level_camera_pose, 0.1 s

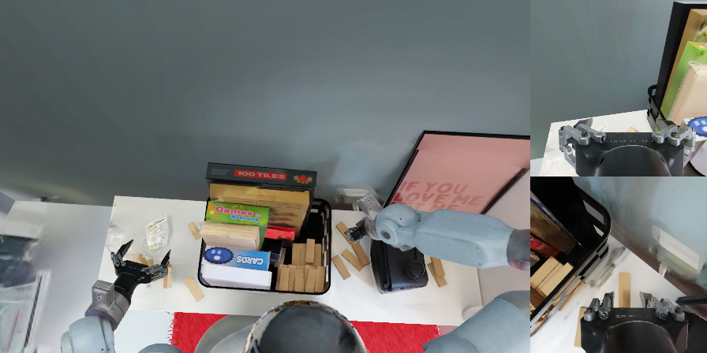R 262 1214 316, -15 97 21, 81 0 59, 44. L -298 1064 236, 22 56 80, 97 -1 -26, 104. Camera 1284, 0 93 37, 100 0 0
R566803329485597521581500559044 L426766309522556580597499474104

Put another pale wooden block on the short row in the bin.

R564809330484597521581500559044
